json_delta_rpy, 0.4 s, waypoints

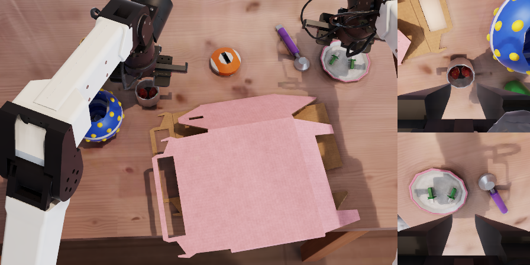R 526 -272 74, 34 2 -94, 20 97 9, 34. L 454 117 67, 14 3 -99, 12 99 5, 38. Camera -2 29 885, 39 -2 -92, -4 -100 0

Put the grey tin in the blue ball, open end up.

{"right": {"position": {"x": -0.7, "y": 3.1, "z": -2.7}, "rotation": {"roll": 14.6, "pitch": 8.4, "yaw": -43.7}, "grip": 0.40}, "left": {"position": {"x": -0.2, "y": -3.3, "z": 1.4}, "rotation": {"roll": -0.6, "pitch": 4.8, "yaw": -15.7}, "grip": 0.59}}
